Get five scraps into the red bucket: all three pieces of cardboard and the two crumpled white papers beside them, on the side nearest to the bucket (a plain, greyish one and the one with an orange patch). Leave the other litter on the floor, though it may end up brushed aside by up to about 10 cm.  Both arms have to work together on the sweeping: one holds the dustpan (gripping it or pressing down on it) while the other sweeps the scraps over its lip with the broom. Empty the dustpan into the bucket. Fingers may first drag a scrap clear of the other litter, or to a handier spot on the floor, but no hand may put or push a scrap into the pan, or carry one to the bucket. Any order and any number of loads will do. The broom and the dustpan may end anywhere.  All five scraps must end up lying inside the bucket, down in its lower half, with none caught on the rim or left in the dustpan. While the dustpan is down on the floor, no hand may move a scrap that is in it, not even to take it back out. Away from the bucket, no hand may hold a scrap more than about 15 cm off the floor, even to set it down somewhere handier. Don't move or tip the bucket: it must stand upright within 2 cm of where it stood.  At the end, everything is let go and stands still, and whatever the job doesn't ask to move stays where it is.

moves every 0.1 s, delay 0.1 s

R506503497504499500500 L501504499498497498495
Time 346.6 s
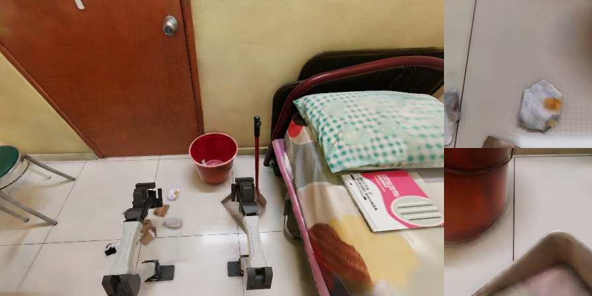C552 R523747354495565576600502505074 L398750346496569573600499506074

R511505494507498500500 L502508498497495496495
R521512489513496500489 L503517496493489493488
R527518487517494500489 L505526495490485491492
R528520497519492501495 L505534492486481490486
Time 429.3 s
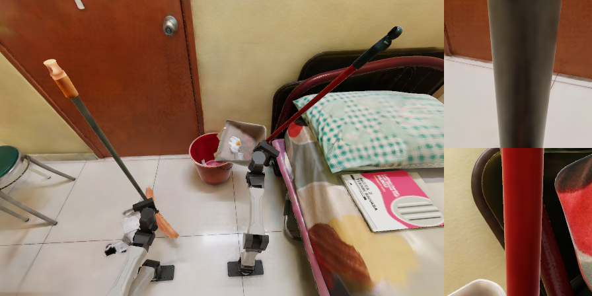C552 R554681401550486586583535457016 L389745340453523585588505547015

R504471515517512494490 L463508466498476498490
R498455504521507488490 L462506462498475498490
R493444496523503483490 L462507460498474499490
R485438490525500479490 L462508460498474499490
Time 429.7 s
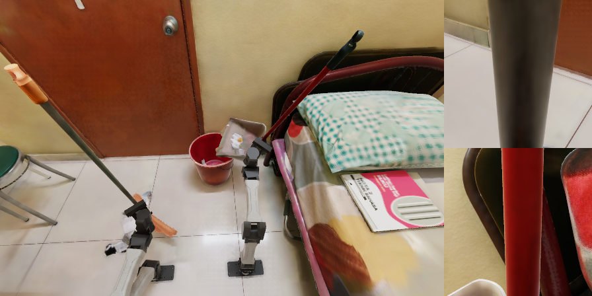C552 R554684410555477580582528451016 L377745331433523571573501568015

R480441488524498476490 L463509459497474499490
R471448488521497474490 L464509459497474499490
R465452487519496473490 L465508459497474499490
R459453484518497472490 L467507458497475499490
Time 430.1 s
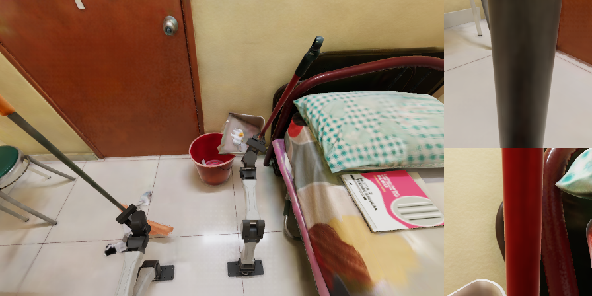C552 R549674410548457577588517455016 L367745322419523554556501583015

R457455481518498472490 L469506458498475499490
R455460480516501472490 L476506455498476499490
R455464479514503473490 L482506453498476499490
R455469479511506475490 L488507449498477499490
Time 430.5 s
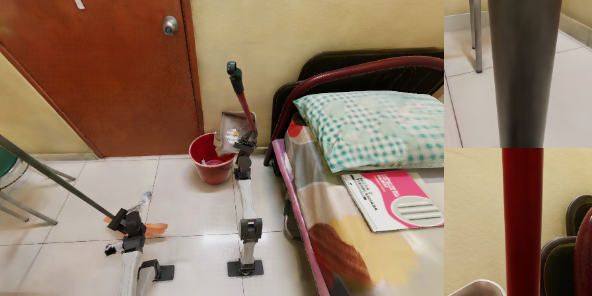C552 R535663406530437571591496458016 L357745310408524531531499595015

R455475481509508477490 L491507445497477499490
R456481483507510478490 L494508442497476499490
R456484485506511478490 L495509441496476499490
R458485484506512479490 L496510441495476500490
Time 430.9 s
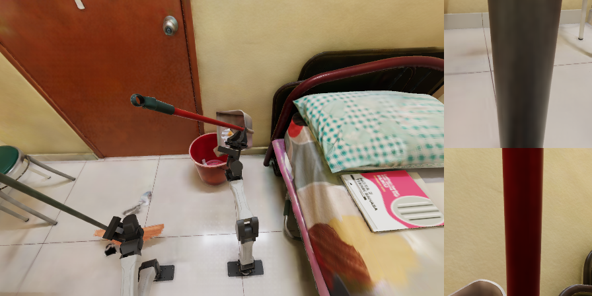C552 R521659403520429568587481454016 L354745298404524514513496599015

R459484482507512480490 L496511440494476500490
R459481479509512481490 L497510439494476499490
R460480476511512481490 L498509440494476499490
R460481475512511481490 L499507441494476499490
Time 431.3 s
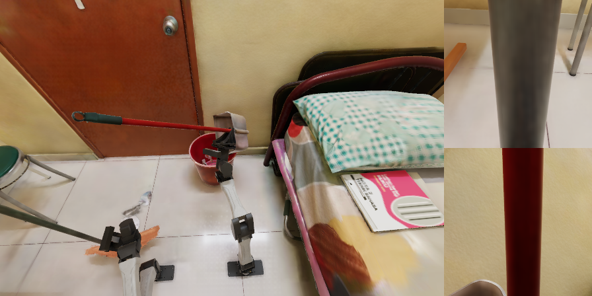C552 R504659402510426567574461446016 L352747281404525488487496599015

R460484476512511482490 L500507443494477499490
R460488478512511482490 L501507443494477499490
R459491480511511483490 L503508445494478499490
R460495482511511483490 L507512448493478497490
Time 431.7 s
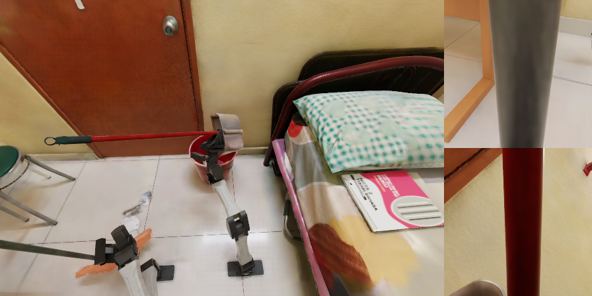C552 R489660398500422562561451438016 L351745265409524465462491592015

R460497482511511483490 L509517452491478494490
R461499483511510483490 L511521454491477492490
R462500483511510484490 L514524453491476491490
R462501483512510484490 L516525453491476490490
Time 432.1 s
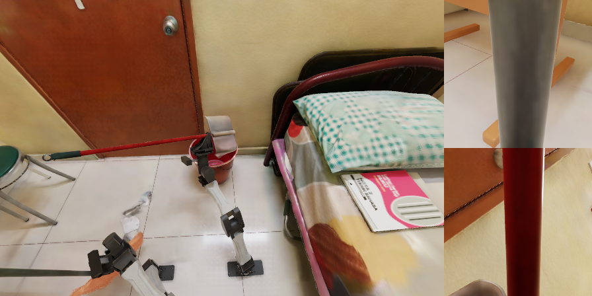C552 R477664398492421560548444432016 L352745252419524446443491581015

R462501483512510485490 L517525453492476489490
R462502484512511484490 L516523454493476490490
R462503485512512484490 L514521456494477490490
R476498486511509489490 L512522461496479490490
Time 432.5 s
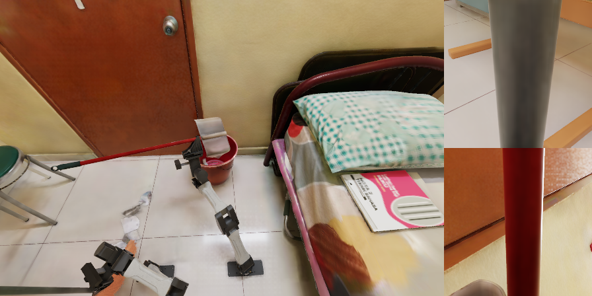C552 R461670397482420557529440426016 L357749235444524421418497557015

R489492486509506494490 L511523464497480490490
R501487486508503498490 L511528471497482489490
R506482485508502501490 L512533477498483488490
R507482485508501502490 L513536484499485487490
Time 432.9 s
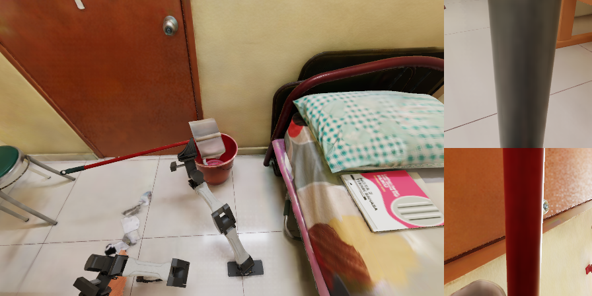C552 R456673397478421557521439424016 L360754224465525410407503536015

R507482485508500502490 L516536487499485487490
R507484487507500502490 L518530490498487490490
R506485487507500502490 L520527492498489491490
R506485487507500502490 L520525493497491491490
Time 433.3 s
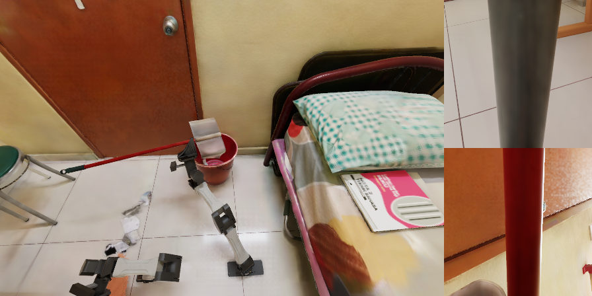C552 R457672396479420557521440423016 L360761222477529407404510527015

R506485487507500502490 L519522493497492491490
R507485487507500502490 L519520494497493490490
R506485487507499502490 L518518495497495491490
R505486488506499502490 L517518496496496491490
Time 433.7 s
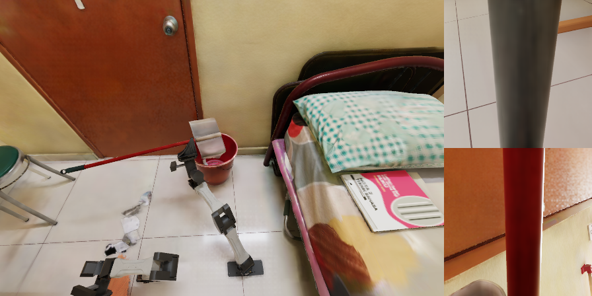C552 R457671396479420555521441422016 L361765221481530406403511523015

R505488490505499501490 L516519496496496491490
R504488490505499501490 L515518496496497491490
R505488491505500501490 L513514496497497492490
R504488490505499501490 L513510496497497493490
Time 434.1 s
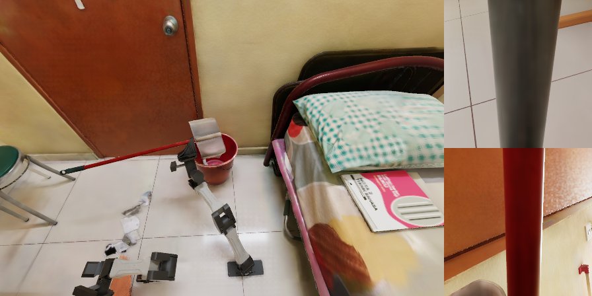C552 R457671396479419555522441422016 L362768221483530406404515522015

R504488490505500502490 L513508496497497494490
R504488490505500502490 L513508497497497494490
R505489491505500502490 L513508497497497494490
R505491492504500501490 L514508497497497493490
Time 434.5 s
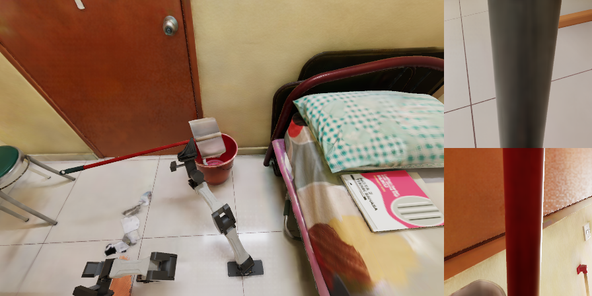C552 R457670395479419554522442421016 L361768221483530406404514522015

R504493493503500501490 L514507497497498493490
R503493494503500501490 L514507497497498493490
R503493494503500501490 L514507497497498493490
R503493494503500501490 L514507497497498493490
R503493494503500501490 L514507497497498493490
R503493494503500501490 L514507497497498493490
R504493494503500501490 L514507497497498493490
R503493494503500501490 L514507497497498493490
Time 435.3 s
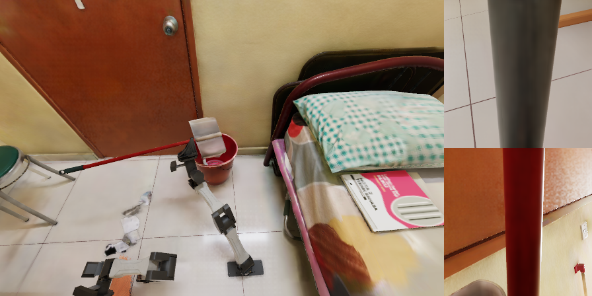C552 R457670394480418553522443421016 L362769221483530406403514522015

R502494495 L513506497497498494490
R501495496 L511504497497498495490
R501496497 L508501498498499496490
R501497498 L506501499499499497490
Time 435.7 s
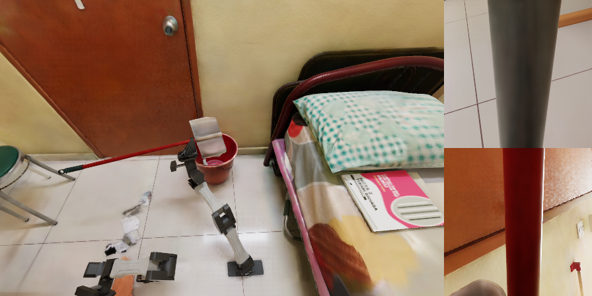C552 R458669394480417552522444420016 L363770220485529405404517520015

R500498498 L506501499499499497490
R500498498 L505501499499499497490
R500498498 L505501499499499497490
R500498499 L505501499499499497490
R500498498 L505501499499499497490
R500499499 L505501499499499497490
L505501499499499497490
L505501499499499497490
L504501499499500497490
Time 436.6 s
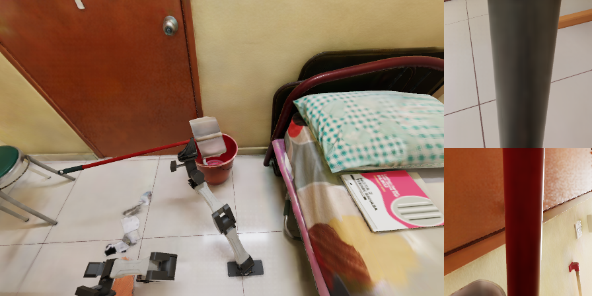C552 R458668393480417552522445420016 L364770220486529405404518520015

L504501499
L503501500
L503502500
L502502500
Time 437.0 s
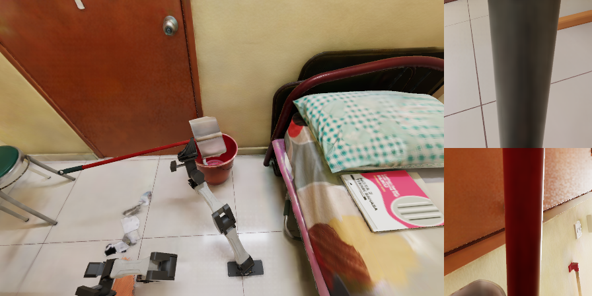C552 R458668393480417551522445420016 L364770220486528405404518520015

L502502500
R509492497499498502490 L502502500500500498509
R518485494499496505490 L501502500
R528476490498494508490 L500501501501500499527
R539467486497493511490 L500501501501501500526
R546459482497493513490 L498501502502501501515
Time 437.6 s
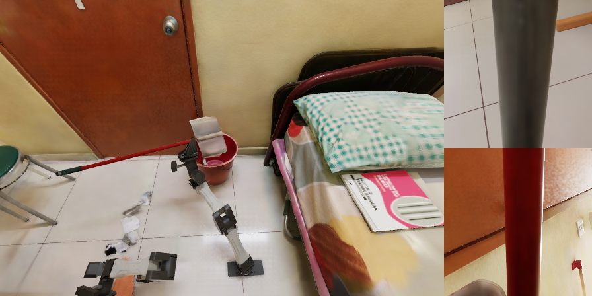C552 R461666393481417552527444422016 L365769220487526404404519518044

R540465484498494512490 L497503503503502501500
R539470487497494512490 L496504504504502501509
R536479494494493511490 L495504504504503501510
R531488501491493510490 L495504504504503501505
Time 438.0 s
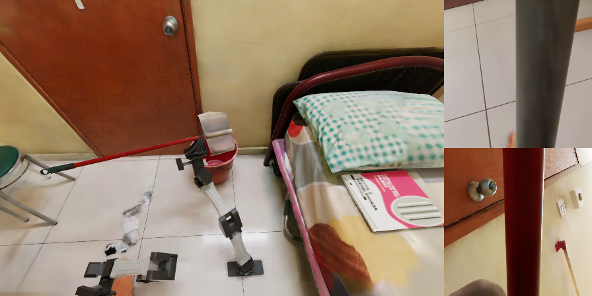C552 R474652386489413547538452421016 L365769219488526404403518517052

R533489504490493510490 L497503507506506501500
R536487503490492511490 L498502510509510502500
R540485501490491512490 L501501515513516503506
R543483499489490513490 L502503520516521502506
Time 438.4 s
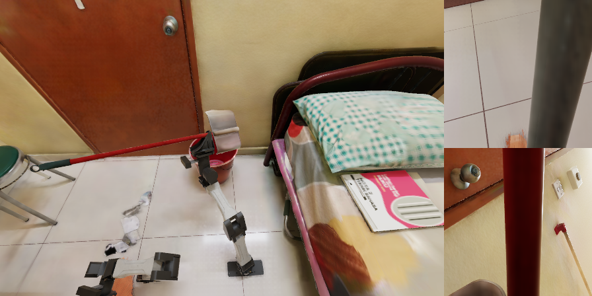C552 R484646385494414551548453426016 L366766220483526405403511521052

R544484498488489513490 L503506524518525499506
R543486499486487514490 L502509527519527496500
R543491503484486514490 L500506531519527492500
R541496508481484514490 L498500536519527492500
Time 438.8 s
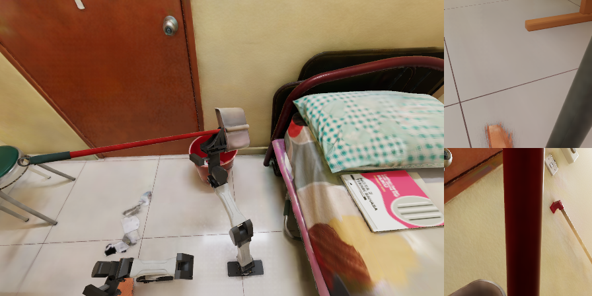C552 R497638382498416554558455432016 L368764224467535412407501536058

R540501513479483515490 L498492543520526491500
R539502515479483515490 L501490548521525489500
R526505512483486512490 L502497540517520490500
R523506510484485511490 L510498537516516487500
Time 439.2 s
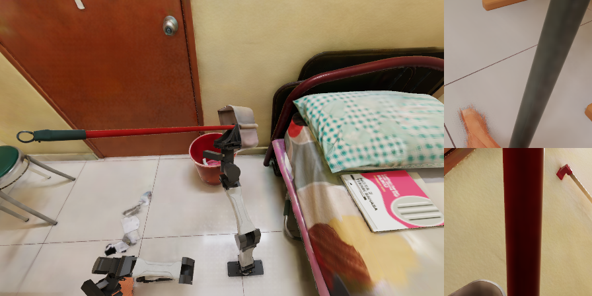C552 R513634384503425566573456447016 L367755234449548428418498557058

R522507510484484511490 L518497537516514484500
R519506509486485511490 L517492536515513485500
R526507504485485513490 L514498526512508489500
R528512503483484515490 L514509515509504491500
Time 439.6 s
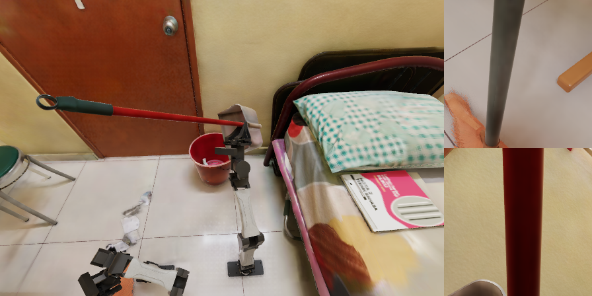C552 R520633385501432573581458459016 L369751241446557438424499565058

R528522498480484516490 L513513510507502492500
R527529492478486517490 L508510510507503494500
R521536483477487517490 L504508511507503496500
R517538477478487517490 L502507511507504497500
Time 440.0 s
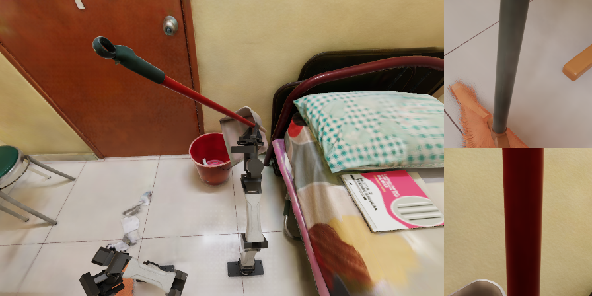C552 R533636383500445583590464476016 L372752242449561439424502565058

R515542474478488516490 L502507511507504497500
R515545475478489516490 L502507511507504497500
R514550479478490516490 L501507511507504497500
R513555482478491516490 L501506511506504497500
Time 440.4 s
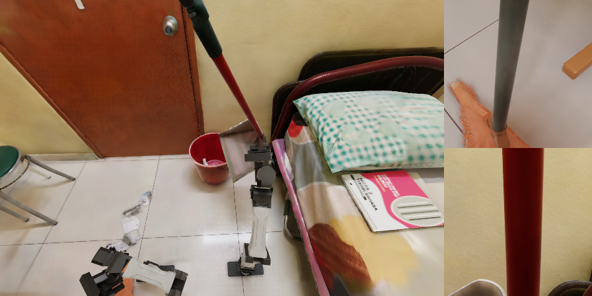C552 R539643372498458591595471489016 L372752242449561439424502565058

R512558485478491516490 L501506511506504497500
R510559486479492515490 L501506511506504497500
R508558486481493514490 L501506511506504497500
R505558487483494512490 L501506511506504497500
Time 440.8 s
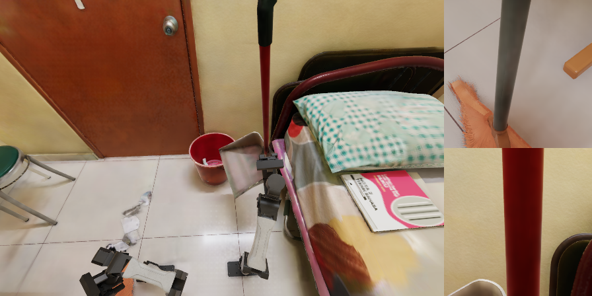C552 R544656365496474596598480499016 L372752242450561439424502565058

R504556488486495510490 L501506511506504497500
R504555490488497508490 L501506511506504497500
R504555492490498506490 L501506511506504497500
R505551493493499505490 L500505510505504497500
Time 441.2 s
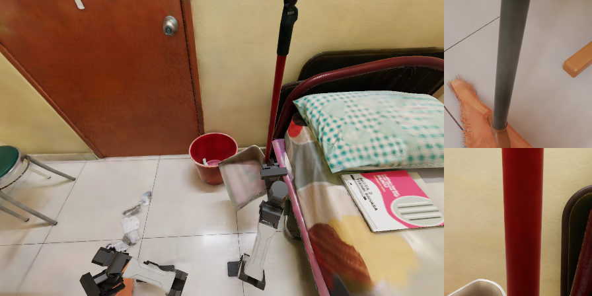C552 R546673361493487599599486505016 L372752243450563440424501565058

R506547493495500504490 L500504507504503498500
R507544493497500503490 L500502505503502499500
R506540493498500502490 L499501503
R506540493498501501490 L499500502
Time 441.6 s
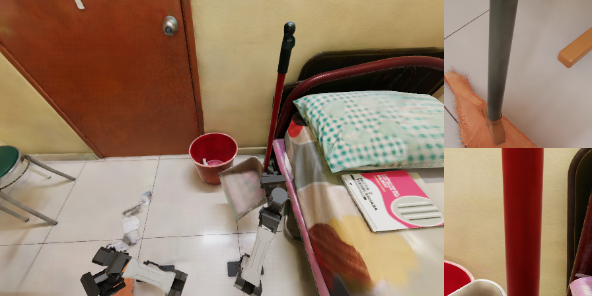C552 R548689358493494600599489506016 L372753244449565443426501567058

R506541493498501501490
R506542493498501500490
R506544495
R504545497499501500490
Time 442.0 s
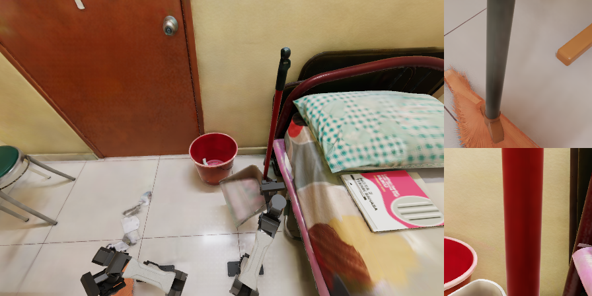C552 R549702355493498600599489507016 L372754244450566444426501567058

R503544498
R504543498499501500490 L498499501
R504543498 L498498501
R504542498 L498498501
